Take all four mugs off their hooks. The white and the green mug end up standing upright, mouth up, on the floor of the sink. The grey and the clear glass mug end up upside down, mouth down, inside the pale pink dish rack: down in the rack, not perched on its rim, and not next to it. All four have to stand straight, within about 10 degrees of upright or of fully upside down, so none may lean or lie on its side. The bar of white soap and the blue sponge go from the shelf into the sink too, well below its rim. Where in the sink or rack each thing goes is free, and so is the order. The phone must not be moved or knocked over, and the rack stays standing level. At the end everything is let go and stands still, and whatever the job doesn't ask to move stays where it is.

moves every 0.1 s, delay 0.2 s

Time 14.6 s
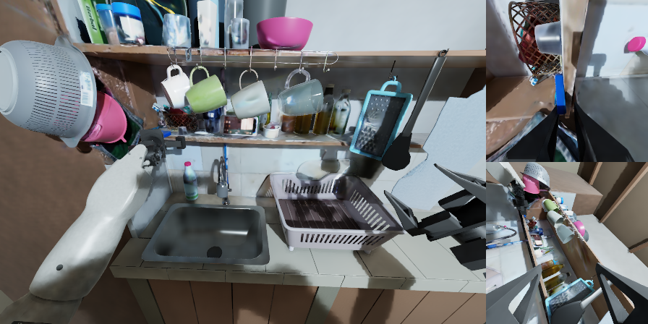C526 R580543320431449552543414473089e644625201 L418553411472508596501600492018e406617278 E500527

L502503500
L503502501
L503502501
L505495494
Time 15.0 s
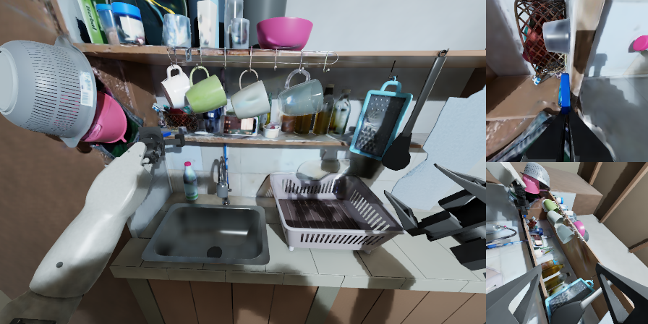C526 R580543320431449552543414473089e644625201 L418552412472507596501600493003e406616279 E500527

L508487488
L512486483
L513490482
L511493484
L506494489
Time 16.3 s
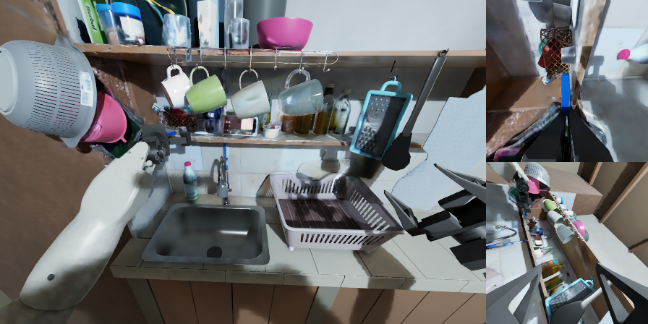C526 R580543320431449552543414473089e644625201 L427547401473509596502600492003e404616278 E500527

L502499498
L500498499
L499498499
L499498499
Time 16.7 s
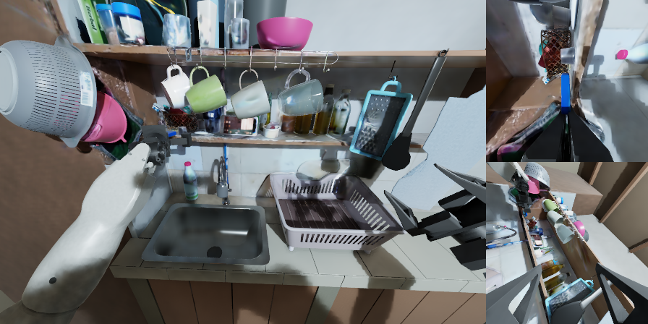C526 R580543320431449552543414473089e644625201 L428547400473509596502600492003e405617277 E500527

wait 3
L505510495497503501498
L512521491494506501498
L516530488492508501498
L514533487492508502498
L514534487491508502498
L514533488491507502498
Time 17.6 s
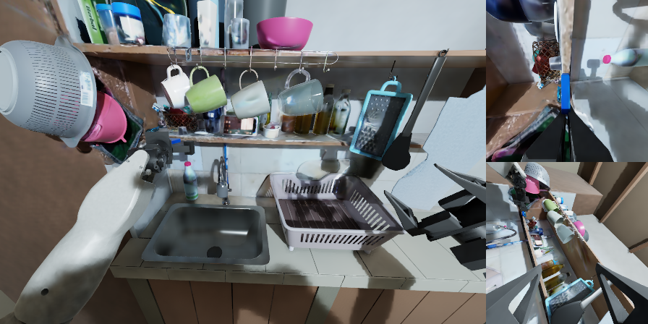C526 R580543320431449552543414473089e644625201 L433554396481515597499599485003e403619273 E500527

L514532490491508502498
L515533491491509502498
L514535493490509502498
L513535495490508502498
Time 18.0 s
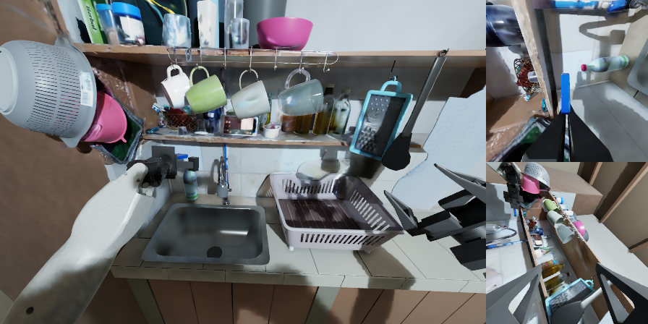C526 R580543320431449552543414473089e644625201 L439567392491526596494596473003e401622267 E500527

L513534497490509502498
L514536499490510502498
L512537500489509502498
L511537500489509502498
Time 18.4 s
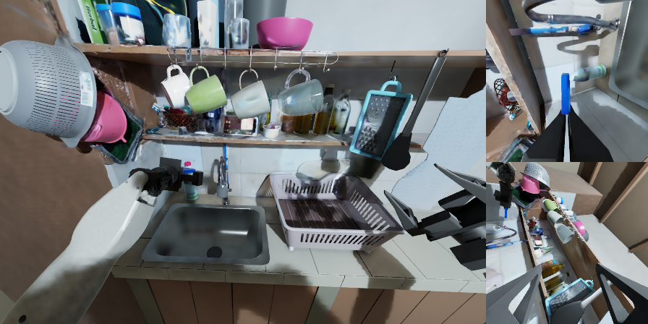C526 R580543320431449552543414473089e644625201 L445579389503538592487592462003e399623264 E500527

L512535500490509502498
L511535500490509502498
L512537500489509502498
L512536500489509502498
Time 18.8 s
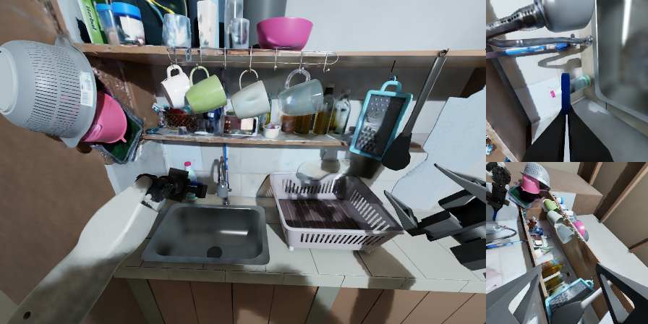C526 R580543320431449552543414473089e644625201 L450593389514551585479585452003e399624263 E500527

L512534501490509502498
L512533501490509502498
L512532501490509502498e500496507
L513531501490509501498
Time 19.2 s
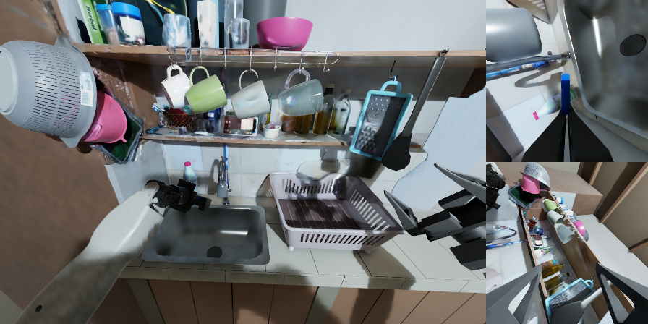C526 R580543320431449552543414473089e644625201 L455609388522564574469576443003e399624263 E500527

L513531502490509501498
L512531503491508502498
L515529504493507501498
L519530502493507501498
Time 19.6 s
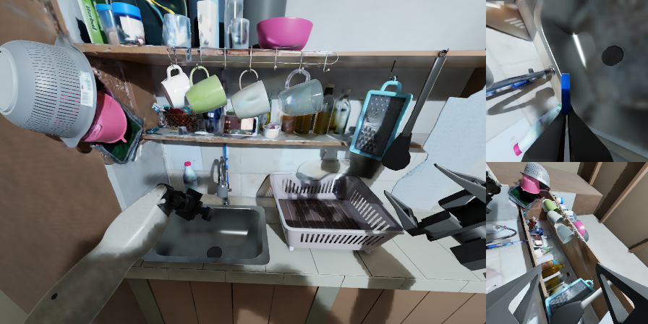C526 R580543320431449552543414473089e644625201 L460623388529574560459567438003e400624265 E500527

L520530503493506500498
L520529505494505500498
L521527506496504500498
L522527506497503500498
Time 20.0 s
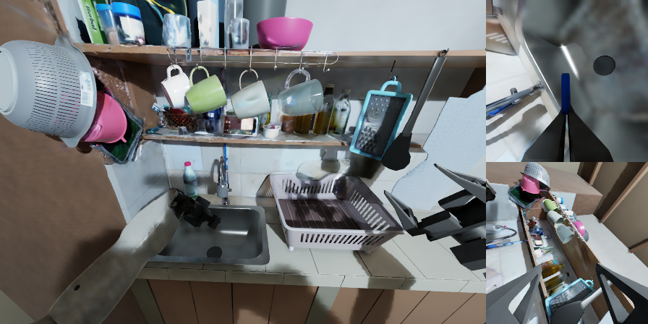C526 R580543320431449552543414473089e644625201 L467635389533580550452560436003e405625268 E500527

L524527506498502500498
L524527507498502500498
L525526507
L525524508
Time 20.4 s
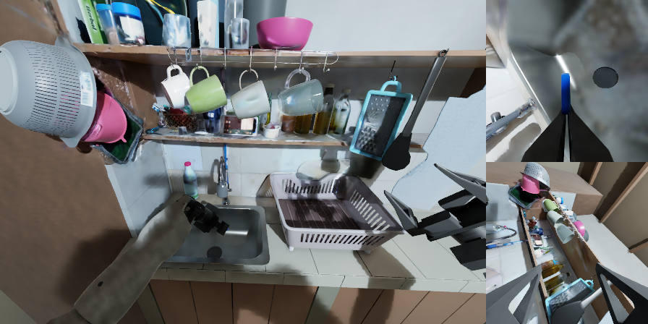C526 R580543320431449552543414473089e644625201 L476647390534583545449557435003e411627271 E500527

L525525508
L526525508
L526525508
L524523508
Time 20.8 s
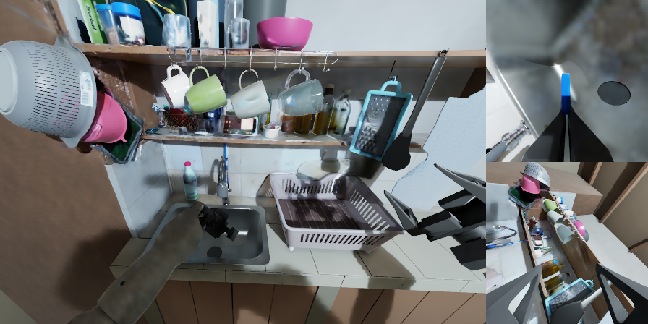C526 R580543320431449552543414473089e644625201 L485657393535583544448556435003e419630273 E500527

L516514506
L511512505
L508513506
L505514507
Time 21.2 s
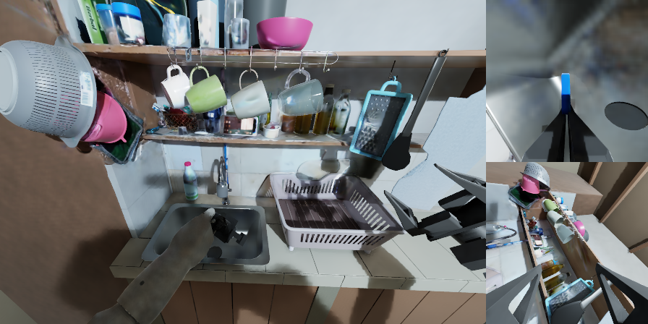C526 R580543320431449552543414473089e644625201 L493666394536583543448556435003e425632274 E500527

L505510504
L505507502500500500514
L503506502501500500508
L501507503500500500505
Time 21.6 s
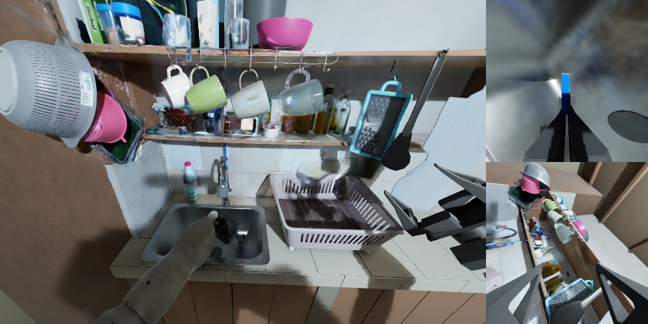C526 R580543320431449552543414473089e644625201 L495670396535583544449556435004e428633275 E500527

L500506501
L500506500500500500515
L500505499500500500516
L500505498500500500510
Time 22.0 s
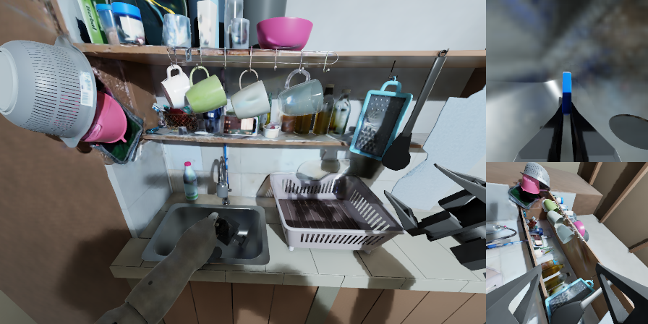C526 R580543320431449552543414473089e644625201 L495672397535583544449556435014e428633275 E500527

L499505498500500500512
L498505498500500500511
L498505498500500501506
L500503499
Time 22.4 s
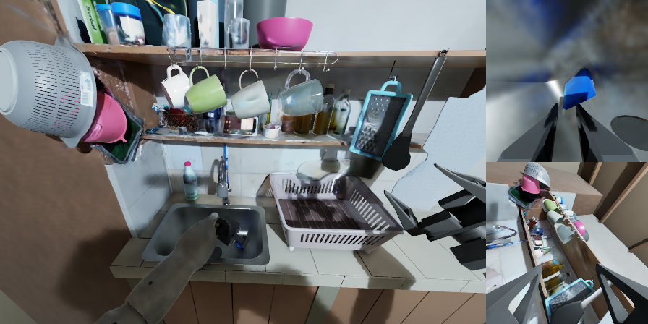C526 R580543320431449552543414473089e644625201 L495672397536582545449557436032e428633275 E500527

hold
hold
hold
L494494492
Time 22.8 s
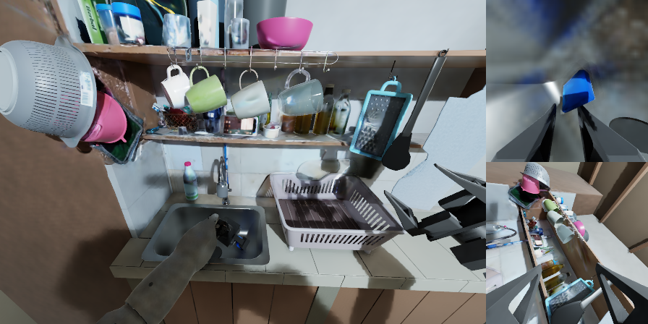C526 R580543320431449552543414473089e644625201 L495673396535582545449557436036e428634274 E500527

L488487485
L487477486506500497500
L489471492512499494500
L495469494515500493500
L499470494516501493500
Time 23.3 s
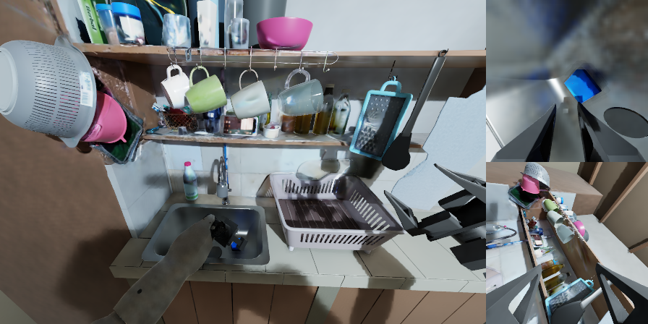C526 R580543320431449552543414473089e644625201 L493666393538578550450562440036e423634270 E500527

L500469496516501493500
L500468496516501493500
L501466495517501493500
L503465493517501493500
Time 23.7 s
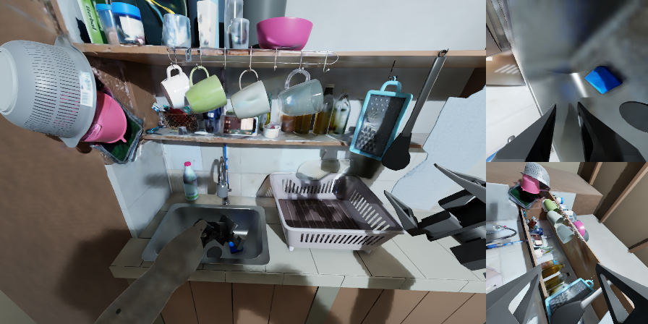C526 R580543320431449552543414473089e644625201 L493652392547560565458580457036e416636262 E500527

L506466489516501493500
L508465488516501493500
L511463486516501493500
L513462485516501493500
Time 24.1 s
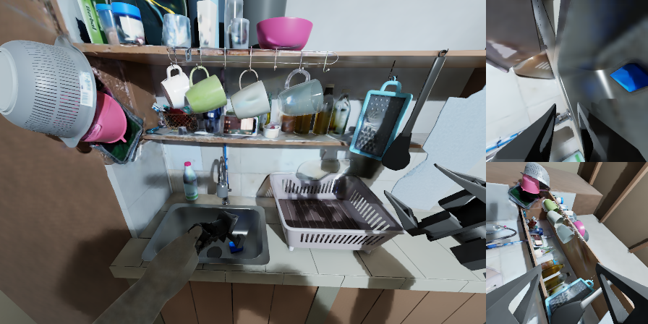C526 R580543320431449552543414473089e644625201 L496637389554537576467592479036e413638255 E500527

L515459483517502493500
L515458482517502492500
L514457481517502492500
L513457480516501492500
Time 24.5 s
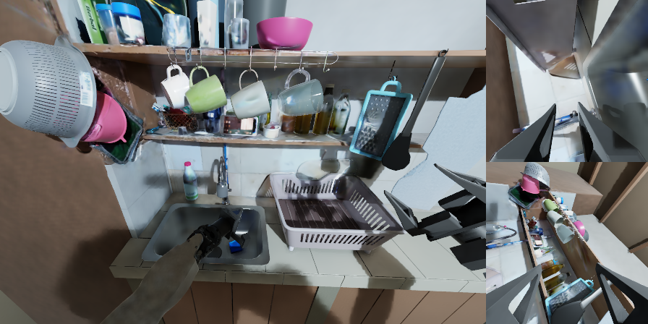C526 R580543320431449552543414473089e644625201 L501621383558511580477597503036e412640250 E500527

L513456480516501492507
L512454480517501492507
L509453480517501492511e503502498
L506452479517501492508e503502499
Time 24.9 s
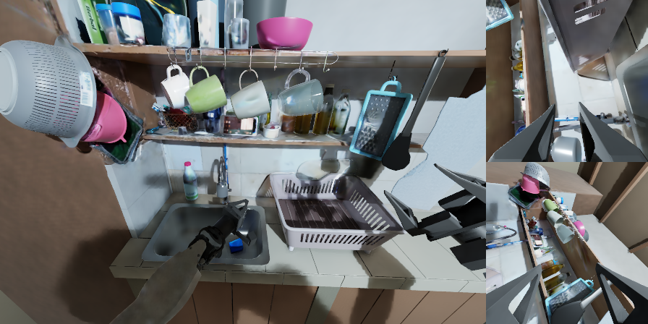C526 R580543320431449552543414473089e644625201 L506603375560485579488596527040e413641247 E500527

L504451479517501492513
L504451479517500492510
L503450479516500492514
L503448478517500491510
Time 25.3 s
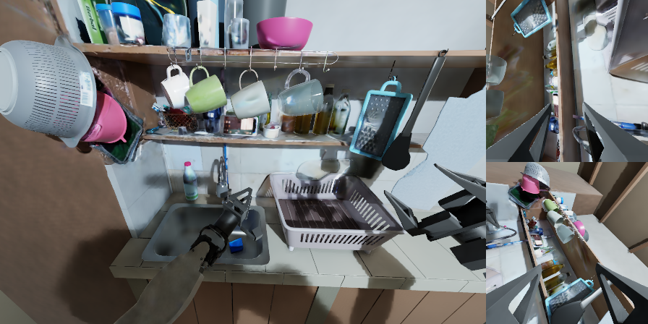C526 R580543320431449552543414473089e644625201 L508583367558460571499587550054e415642246 E500527

L502447478517500491514
L502448479517500491510
L502447479517501492514
L501448480517500492509
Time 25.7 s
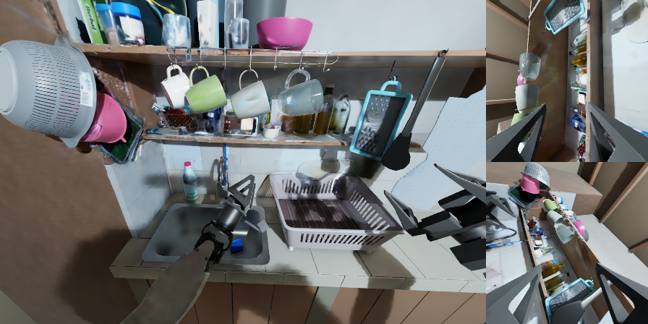C526 R580543320431449552543414473089e644625201 L509565358552439559509573568071e420644248 E500527

L501455483515500493510
L501461486512500494507
L501471490509500495507
L500478492507500496500
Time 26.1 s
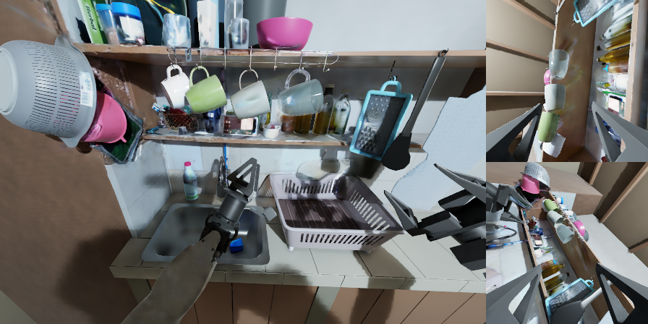C526 R580543320431449552543414473089e644625201 L510547350546423544516556581085e425644253 E500527

L500488496503500498500e501497507
L499495499
L499497500
hold
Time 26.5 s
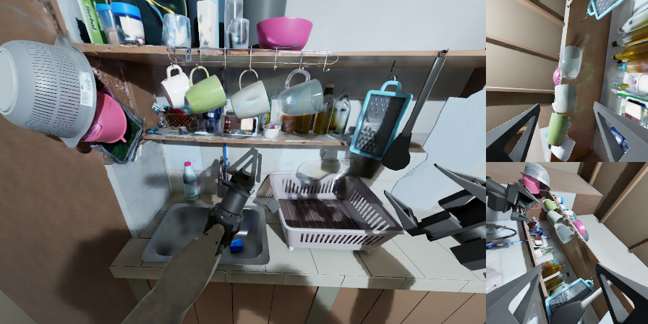C526 R580543320431449552543414473089e644625201 L510540348542418538518549586089e428644257 E500527

hold
hold
hold
hold
hold
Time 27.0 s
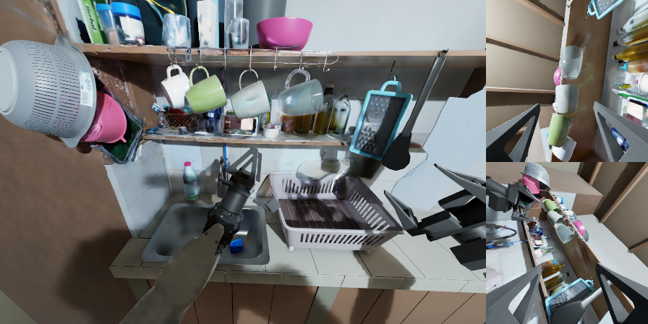C526 R580543320431449552543414473089e644625201 L510540347542417537518548586089e428643257 E500527

hold
L498490506
L496480512501501501500
L494468517
L492461522501501502500
L494463520
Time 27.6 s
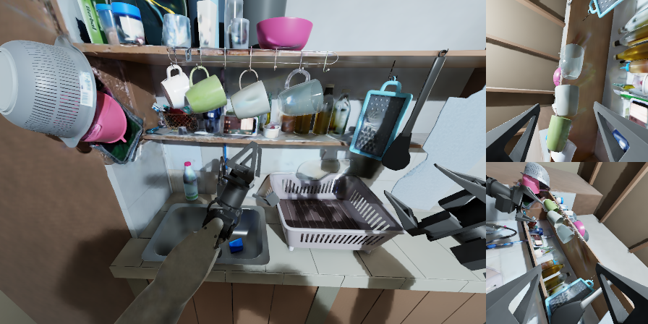C526 R580543320431449552543414473089e644625201 L509535350543418537518548586089e428641261 E500527

L495467517502501502500
L496474514
L497479513
L498483510
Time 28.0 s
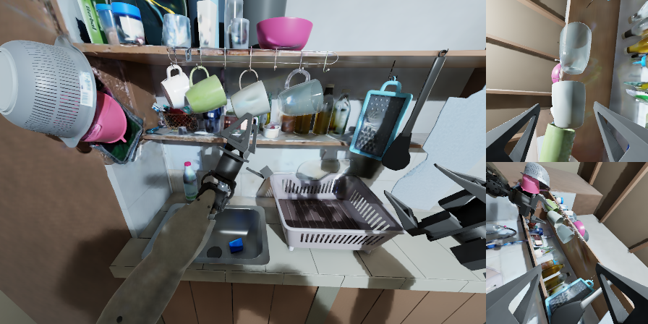C526 R580543320431449552543414473089e644625201 L507522357546418535518547586089e428635272 E500527

L498485510
L498485509
L497485509
L499491505500500500460
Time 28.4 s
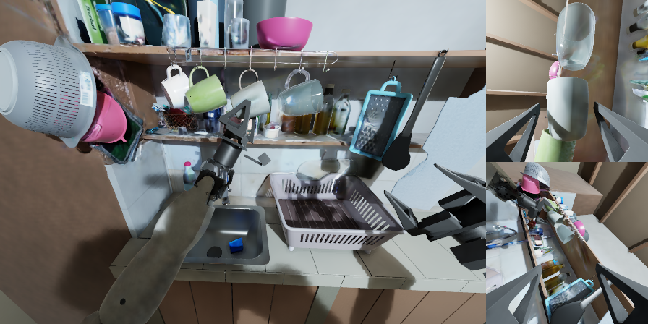C526 R580543320431449552543414473089e644625201 L506516361546419535518548586089e429631278 E500527

L500497503500500500460
L501501500500500500460
L501501500500500500460
L500501500500501499460
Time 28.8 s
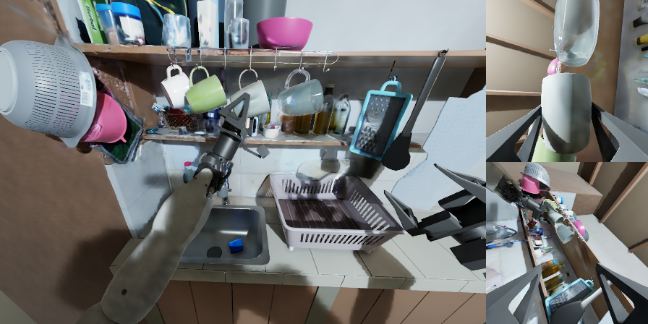C526 R580543320431449552543414473089e644625201 L505513363546419536517548586075e429629280 E500527

L501501500500501499460
L501494499
L500488498
L500485495
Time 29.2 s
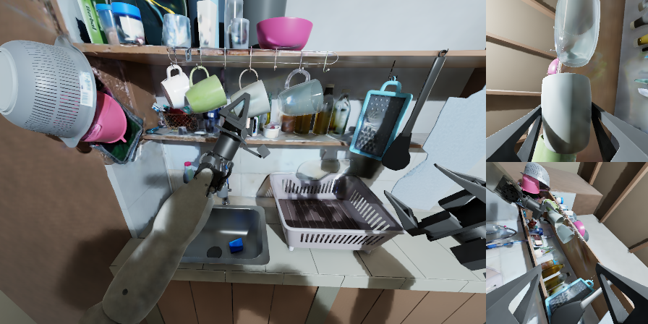C526 R580543320431449552543414473089e644625201 L506512363546419536518548586075e430629280 E500527

L499482491
L499484483
L499489480
L499493482
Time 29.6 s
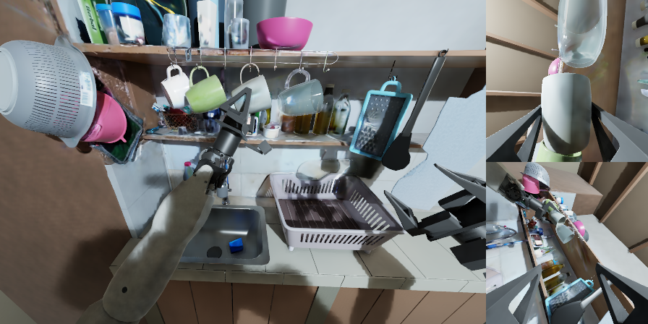C526 R580543320431449552543414473089e644625201 L506509362546419537517549586075e430628282 E500527

L498496487
L497498490
L497498491
L497498491
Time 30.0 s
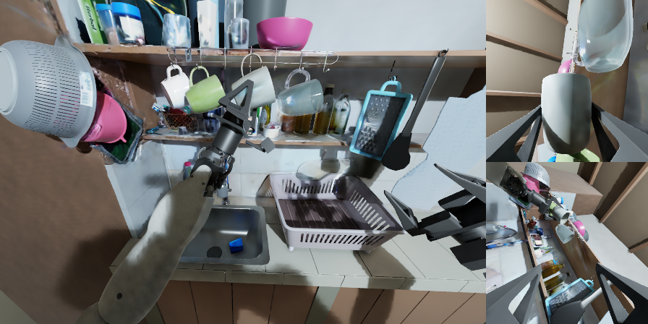C526 R580543320431449552543414473089e644625201 L507506355546419535518548586075e430628281 E500527

L497498492
L497498492
L497498493
L497498496
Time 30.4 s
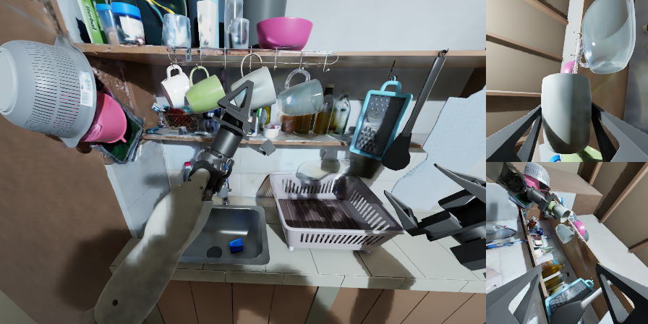C526 R580543320431449552543414473089e644625201 L506506352546419536518548586075e429629280 E500527

L497499498
L497499499
L497498499
L497498500
L498499500
hold
Le495498500
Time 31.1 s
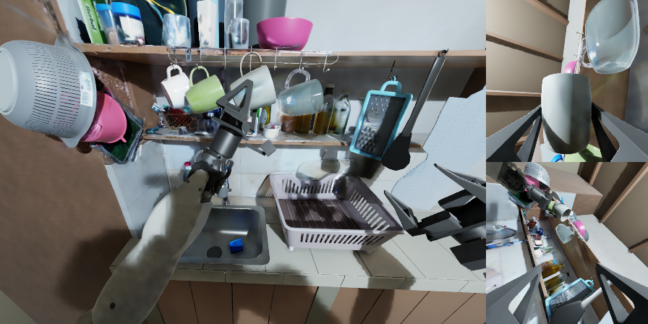C526 R580543320431449552543414473089e644625201 L506505351546419536518548586075e428630279 E500527

Le495498500
hold
hold
hold
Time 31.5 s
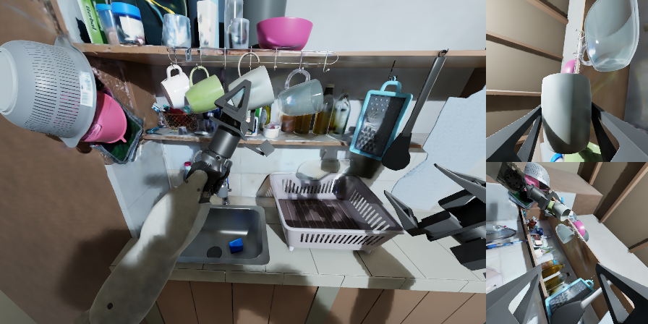C526 R580543320431449552543414473089e644625201 L505506351546419536518548586075e427629279 E500527

hold
L505510494500500504490
L510520488501500508490
L513530485501501511490
L513535487500501511490
L514535488500500512490
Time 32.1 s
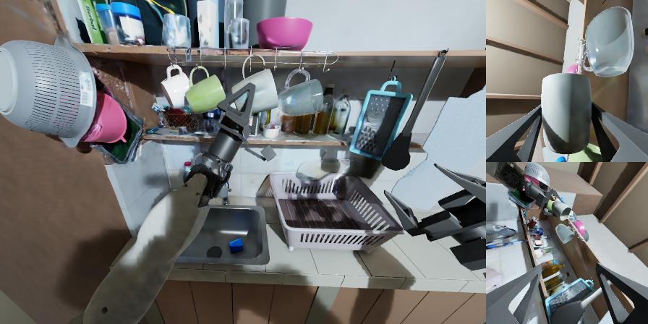C526 R580543320431449552543414473089e644625201 L508508347550421534516547587075e424629277 E500527

L515533487501500512490
L517533491501501513490
L519532495501501513490
L520530502501501514490
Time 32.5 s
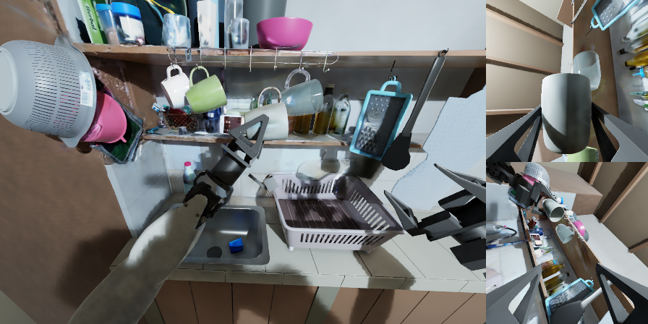C526 R580543320431449552543414473089e644625201 L514523342563430533509548587075e416630271 E500527

L521528507501501515490
L521524514502500516490
L521521517502500515490
L522520517502501515490
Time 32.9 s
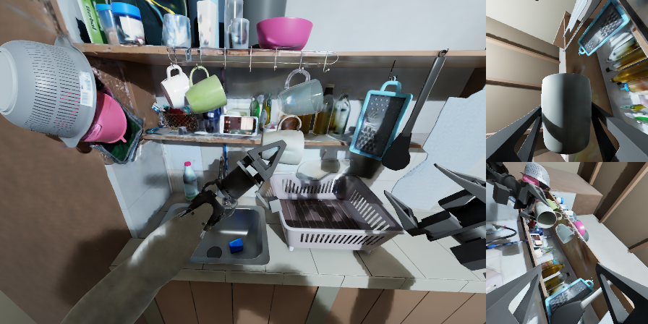C526 R580543320431449552543414473089e644625201 L524535342577444529502548588075e411627271 E500527

L522520517502501515490
L522520517502500515490
L522519517502500514490
L522519517502500514490
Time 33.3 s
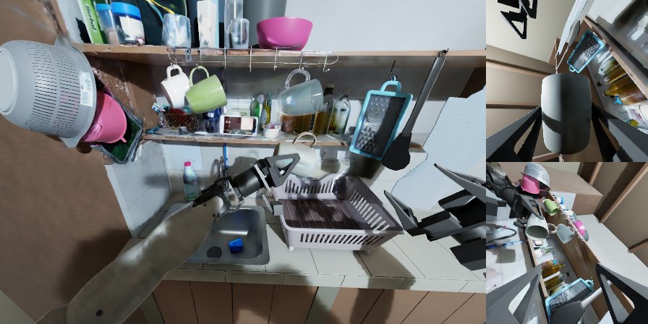C526 R580543320431449552543414473089e644625201 L534545348588461526493545589075e410621277 E500527

L522519517502501514490
L523518517502501515490
L523517517502501514490
L523517517502501514490
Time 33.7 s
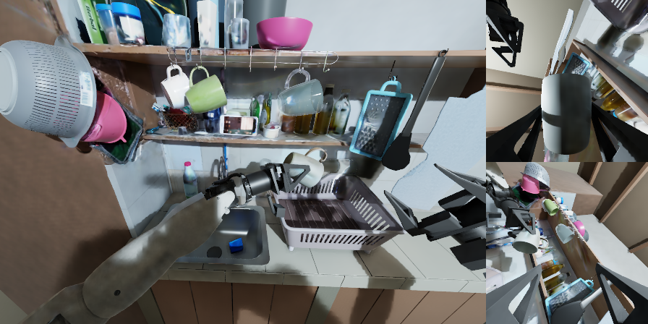C526 R580543320431449552543414473089e644625201 L543555353595480524485540590075e412616284 E500527

L524517516502501514490
L525517517502501514490
L525517517503501514490
L524516517503501514490
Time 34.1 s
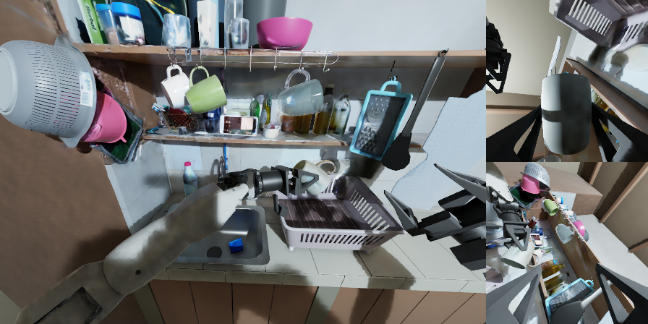C526 R580543320431449552543414473089e644625201 L552565359598500522479534592075e417610292 E500527

L524516516502501514490
L524516516502501514490
L525517516502501514490
L526517515502501513490
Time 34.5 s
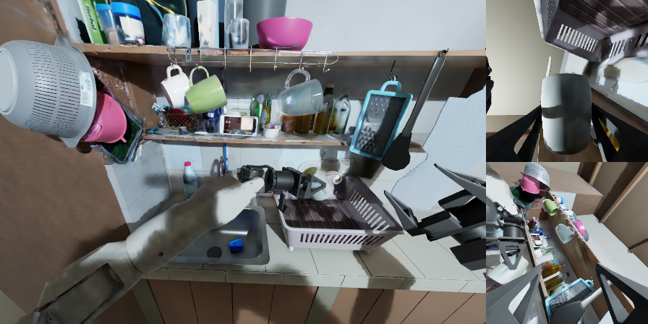C526 R580543320431449552543414473089e644625201 L561574365596520521474526593075e423603300 E500527

L526517514502500512490e519474520
L526518512502501511490e518473519
L523517513503501511490
L523515514503500509490
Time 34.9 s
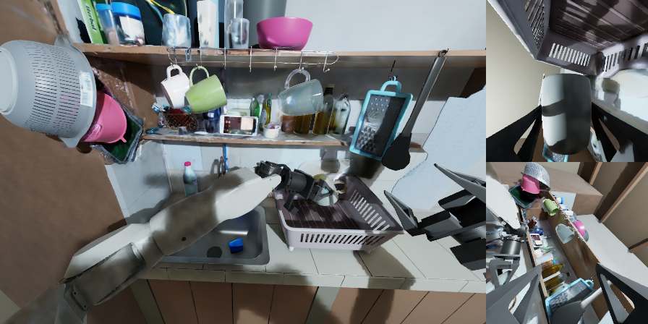C526 R580543320431449552543414473089e644625201 L571585370590538520472518594075e432596307 E500527

L525519511502500509490
L526524507501501509490e525481513
L526525507501501509490e524479512
L524519509502500508490
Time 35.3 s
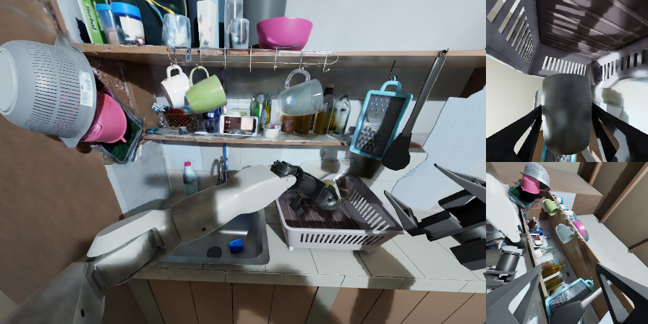C526 R580543320431449552543414473089e644625201 L579594374584550521470511595075e440589312 E500527

L525514511502500506490
L526521507501501506490
L526527505501501507490e529488506
L525528504501500507490e529486506
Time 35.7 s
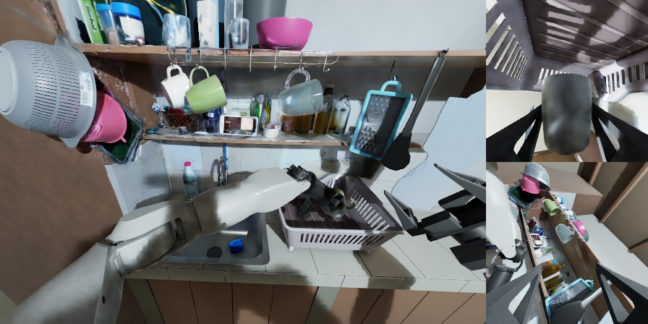C526 R580543320431449552543414473089e644625201 L588604377579558520470507595075e450584315 E500527

L525521507502500507490
L525515509502500505490
L523516506502500505490
L517515503501500504490
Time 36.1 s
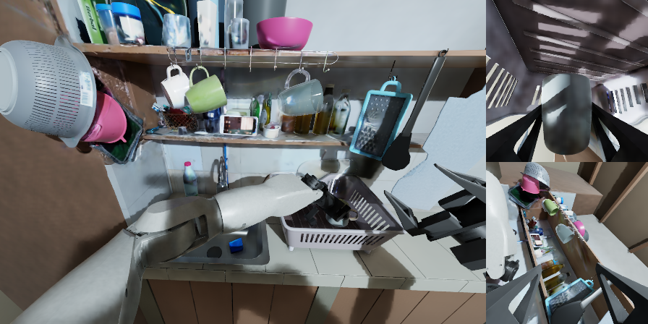C526 R580543320431449552543414473089e644625201 L597616378572567520470503596075e461581317 E500527

L511514502e515495501
L507513503e510495501
L505508505501500501490
L503506505
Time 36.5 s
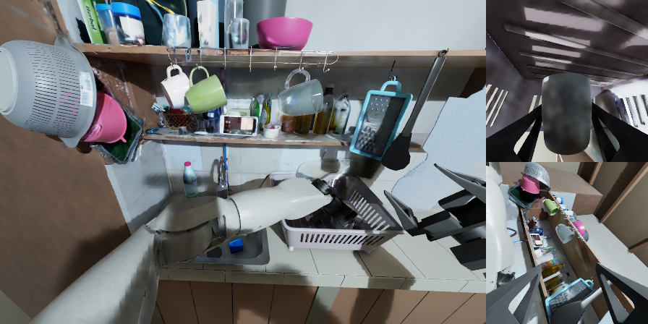C526 R580543320431449552543414473089e644625201 L603624378569570520472501596075e469580317 E500527

L502505503
L503505501
L502507500
L501509501
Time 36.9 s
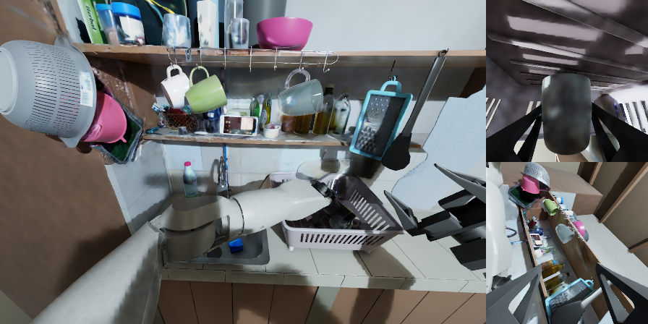C526 R580543320431449552543414473089e644625201 L603626380568571520471500596075e471579317 E500527

L500509501
L501506501
L501504500500499500517
L501501501500499499517
